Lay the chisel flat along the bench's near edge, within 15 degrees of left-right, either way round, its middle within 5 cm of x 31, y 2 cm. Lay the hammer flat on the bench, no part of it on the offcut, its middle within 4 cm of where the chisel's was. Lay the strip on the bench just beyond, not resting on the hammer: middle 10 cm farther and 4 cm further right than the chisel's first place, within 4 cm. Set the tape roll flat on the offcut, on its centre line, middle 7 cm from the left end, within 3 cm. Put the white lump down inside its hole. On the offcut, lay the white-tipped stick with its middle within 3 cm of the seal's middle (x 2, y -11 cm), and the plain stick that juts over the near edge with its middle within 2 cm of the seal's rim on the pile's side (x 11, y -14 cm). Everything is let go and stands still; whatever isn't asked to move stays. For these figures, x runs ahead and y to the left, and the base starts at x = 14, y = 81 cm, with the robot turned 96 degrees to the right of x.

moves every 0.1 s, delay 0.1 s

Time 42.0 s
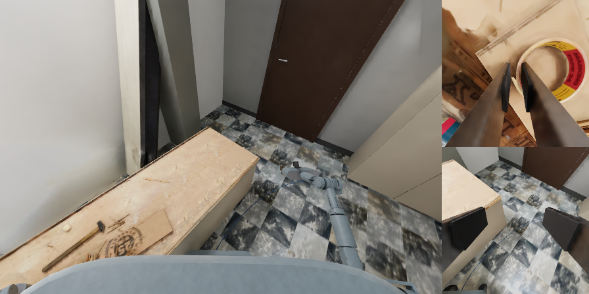C546 R610693395504567574600495500088e610652250 L299746238477597496490501599015e381639189 E500547

hold
hold
L500499500501500500514
L500499500500500500507
L500482499
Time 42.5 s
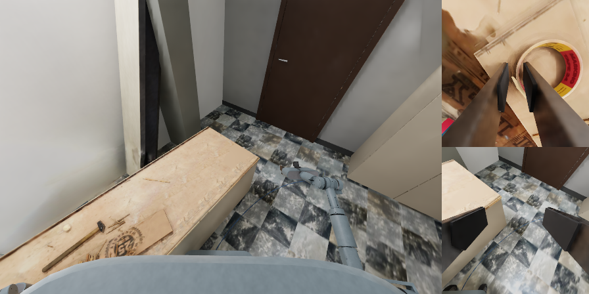C546 R610693395504567574600495500088e610652250 L299746238477597497490501599022e381639189 E500547

L500465500
L505455507501504500500
L511450511500509499500
L506471507500506499500
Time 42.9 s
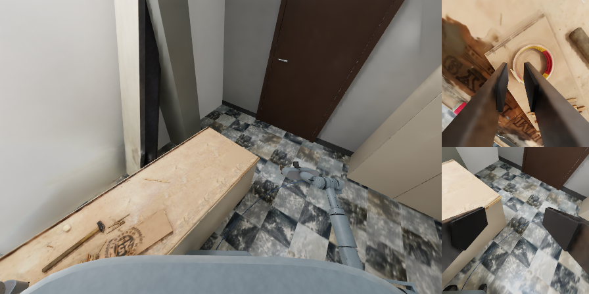C546 R610693395504567574600495500088e610652250 L301731241478597498494501600022e381636185 E500547

L501492501
hold
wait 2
L504503505499503499500e499501502
L516509522498511497500e496504508
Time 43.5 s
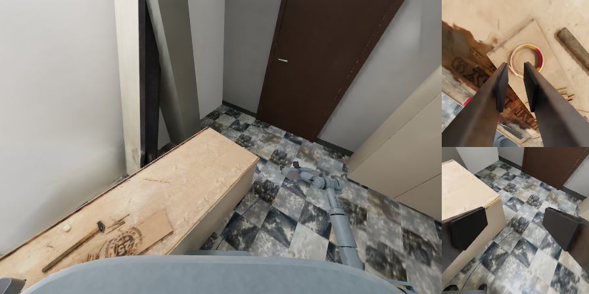C546 R610693395504567574600495500088e610652250 L302726242478598498498501600022e380635183 E500547

L532516543498521495500e493508515
L547521559497530493500e490511522
L559521569496537491500e487513529
L565517571497540491500e486514533
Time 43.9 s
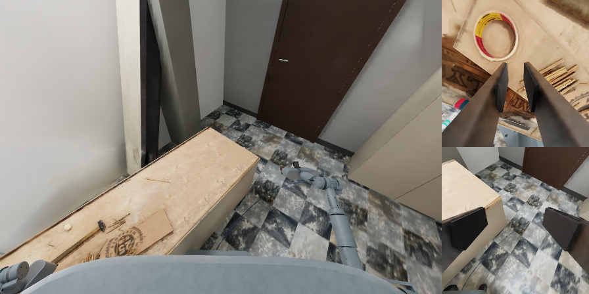C546 R610693395504567574600495500088e610652250 L318734259487599500534505594022e377638190 E500547

L568513569498543493500e487513534
L568509562498543494500e488511535
L562505552498539495500e489509533
L552501541499534497500e491507529
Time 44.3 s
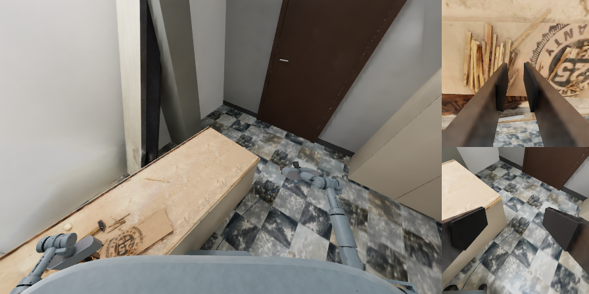C546 R610693395504567574600495500088e610652250 L347739286498600500584502555022e372643203 E500547

L538499529499525498500e493505521
L522499517500514499500e496503514
L508499507500505500500e499501504
hold
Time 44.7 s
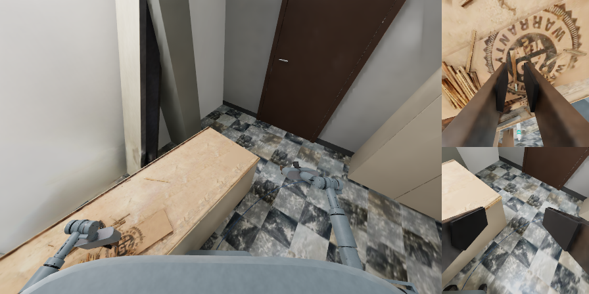C546 R610693395504567574600495500088e610652250 L362739297501600499597499525022e370645212 E500547

hold
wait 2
L499509499501498500500e503501500
L497526497500495500500e508504502
L498529495499494500500e509504504
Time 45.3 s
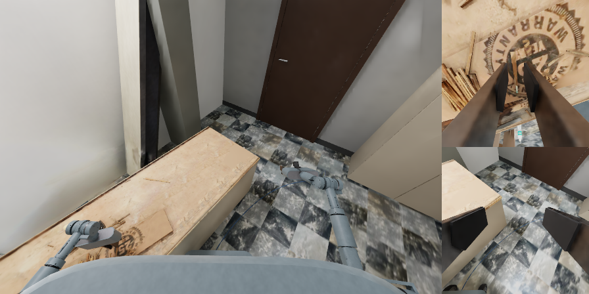C546 R610693395504567574600495500088e610652250 L361742297500600499597500526022e370645212 E500547

L500513498500497500500e505502502
L500502499
hold
hold
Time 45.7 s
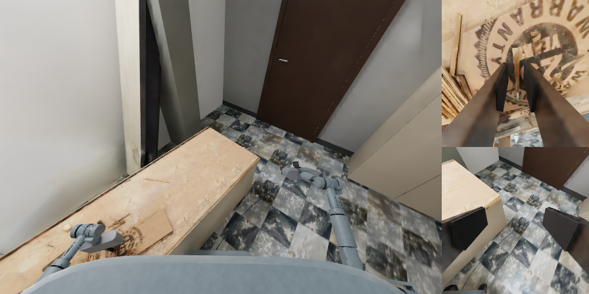C546 R610693395504567574600495500088e610652250 L361748296500600499595500530022e372646213 E500547

hold
L500501502
L500502503
L500502503
L500502501
L500502500
L500502500
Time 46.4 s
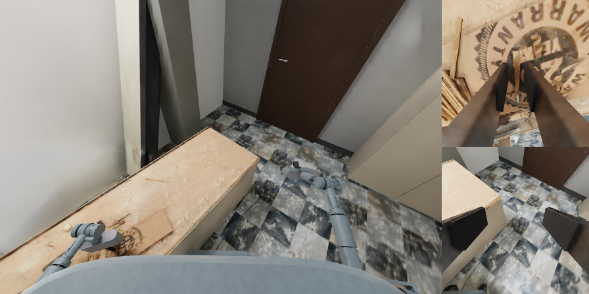C546 R610693395504567574600495500088e610652250 L360748296500600499595500530022e372646214 E500547

L500502500
L500502500
L500502500
L501502500
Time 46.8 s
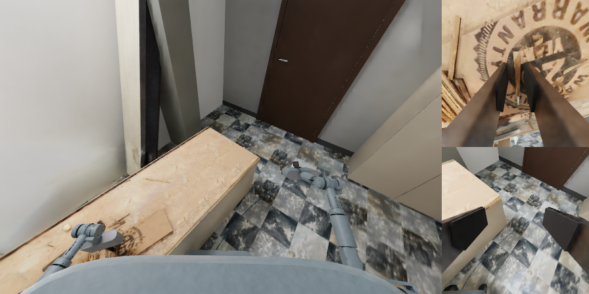C546 R610693395504567574600495500088e610652250 L360749296500600499595500531022e372647214 E500547

L500503500
L500503500
L500500500
L500500500
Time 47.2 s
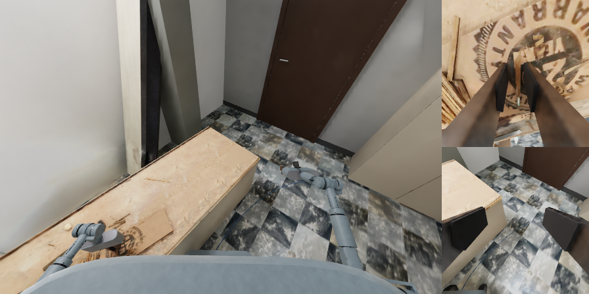C546 R610693395504567574600495500088e610652250 L360750297500600499595500530022e372647214 E500547

L500500500
L500498500
L500498499
hold
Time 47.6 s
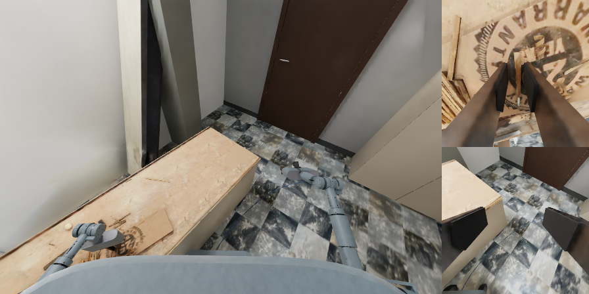C546 R610693395504567574600495500088e610652250 L360750297500600499595500530022e372647215 E500547

hold
hold
L500500500500500500485
L500501501500500500485
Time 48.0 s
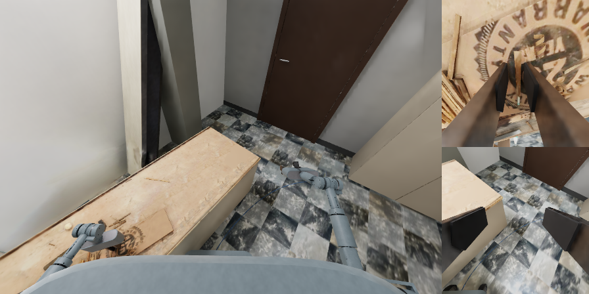C546 R610693395504567574600495500088e610652250 L360749297500600499595500530016e372647214 E500547

hold
hold
L500487500
L500473500
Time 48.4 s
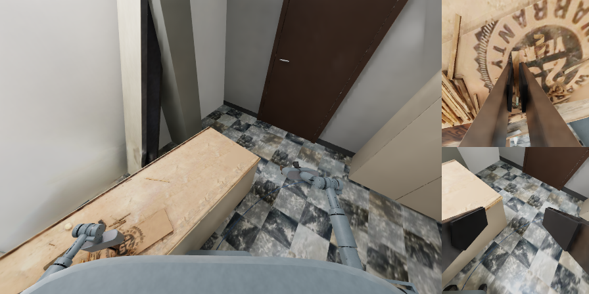C546 R610693395504567574600495500088e610652250 L361749297500600499595500530008e372646214 E500547

L506469505500509500500
L512471507500517500500
L514471510500518500500
L516471511500518500500
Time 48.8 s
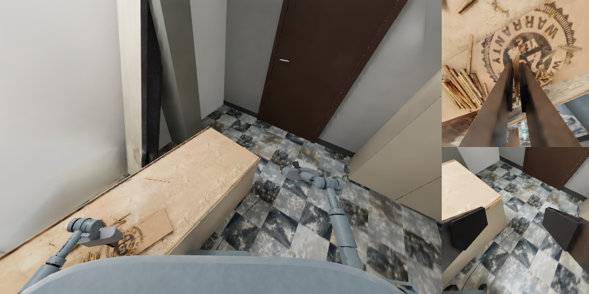C546 R610693395504567574600495500088e610652250 L364736299500600499599500515008e368645213 E500547

L510483508501510500500
L502496503
hold
hold
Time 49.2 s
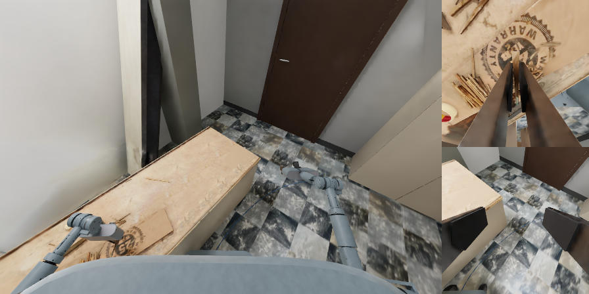C546 R610693395504567574600495500088e610652250 L368730301501600500600499503008e365644214 E500547

hold
L501505501500503500500e499500503
L503515503500511500500e497500506
L505526504499520500500e496500509
L506533504499525500500e495500511
L505534503500525500500e495500511
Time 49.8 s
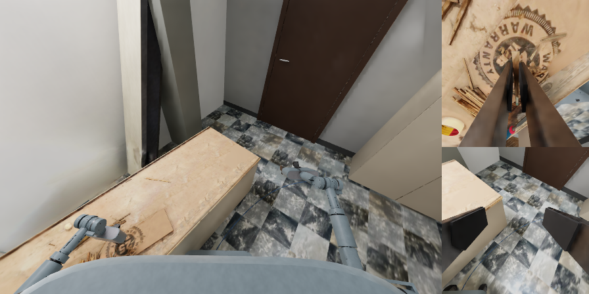C546 R610693395504567574600495500088e610652250 L369738302501600499598499481008e364644216 E500547

L503529500500521500500e495500508
L502519499500513500500e497500506
L500507500500505500500e499500503
hold
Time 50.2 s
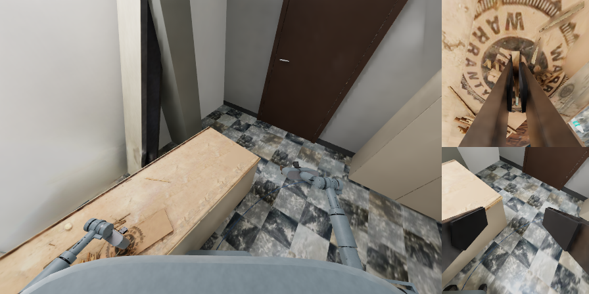C546 R610693395504567574600495500088e610652250 L370748302501600499590499457008e362644219 E500547

hold
hold
hold
L500499500500500500508
L500499500500500500508
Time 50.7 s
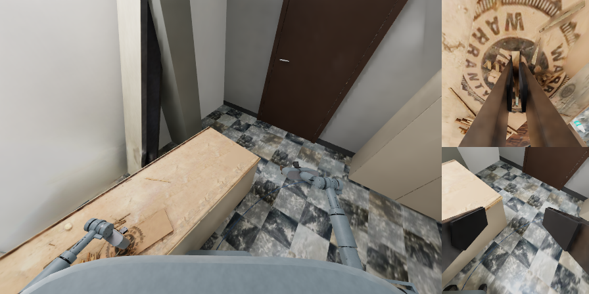C546 R610693395504567574600495500088e610652250 L370748302501600499590499456010e362644219 E500547

L500482500
L500465500
L497455494503496500500
L493450486505492500500
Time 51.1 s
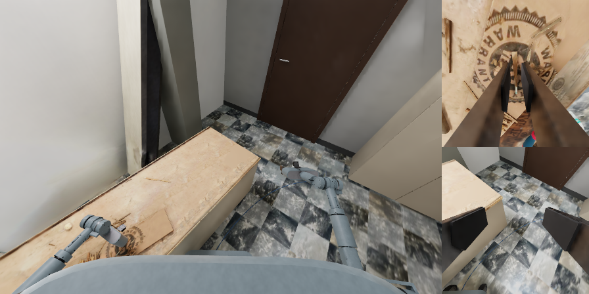C546 R610693395504567574600495500088e610652250 L371738303501600500590499456015e360642218 E500547

L495471488503495500500
L498493496
hold
hold
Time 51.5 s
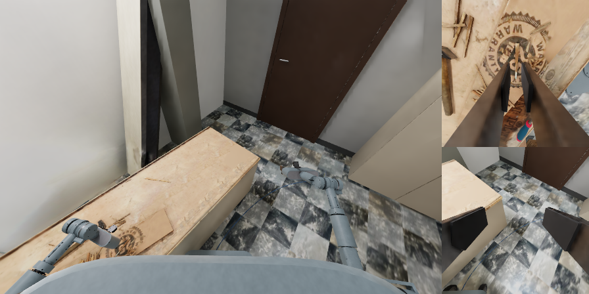C546 R610693395504567574600495500088e610652250 L368728299501600504593501462015e359640209 E500547

hold
L501502498500499499500e502500497
L504508494503496497500e508499486
L506515487506492494500e515498472
L505519478507489493500e523495460
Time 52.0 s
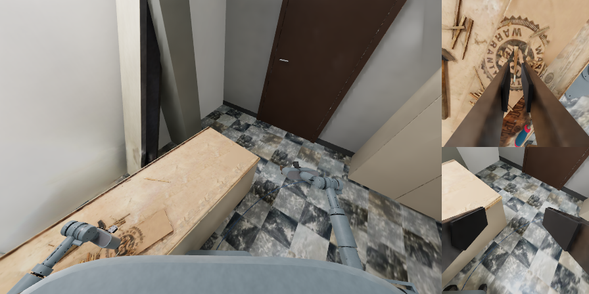C546 R610693395504567574600495500088e610652249 L370730299504600508594499466015e361639205 E500547

L499519471509486494500e529491452
L491517464510483495500e532485447
L481514456510481497500e534480446
L472509450509481500500e535476448
